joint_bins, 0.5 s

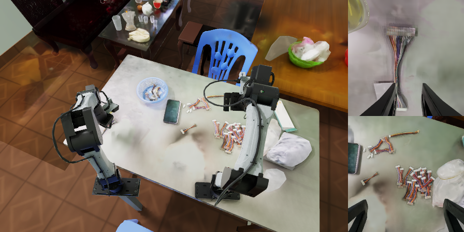R joints -13 76 98 -83 -6 -11, 273 -275 311, 49 -1 -87, -1 -100 1, 97. L joints 20 101 68 -57 3 45, 290 327 54, 1 -4 -100, -43 -90 3, 33. Camera -187 -35 956, 52 2 -85, 5 -100 1

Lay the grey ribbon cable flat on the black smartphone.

128 128 128 128 128 128 255 139 131 122 135 130 143 85
